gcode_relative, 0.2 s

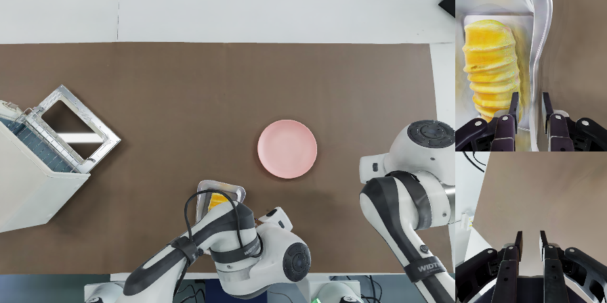R 381 -465 127, -41 -28 -87, 72 49 -50, 25. L 306 -44 45, 4 30 -95, -18 -94 -30, 26. Camera 442 -20 846, 11 0 -99, 0 -100 0

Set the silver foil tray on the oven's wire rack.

T1 G91 G1 X0.0 Y0.0 Z0.0 A0.0 B0.0 C0.0 S25.5
T2 G91 G1 X0.6 Y0.4 Z-5.3 A0.0 B0.0 C0.0 S26.2
